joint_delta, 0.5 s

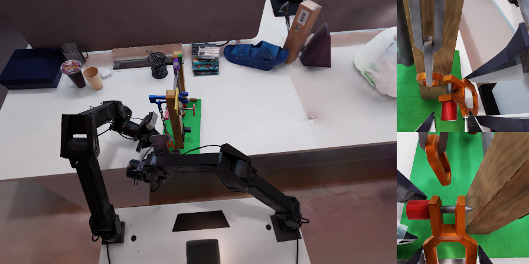R joints 71 135 108 -58 56 71, 275 97 51, 78 -21 -59, -12 -97 20, 39. L joints -5 118 78 -70 61 100, 308 128 73, -24 -87 -44, -96 16 22, 24. Camera -145 8 863, 52 -3 -85, -8 -100 -2

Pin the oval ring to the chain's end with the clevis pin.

R500500500500501499461 L495494493517512487476
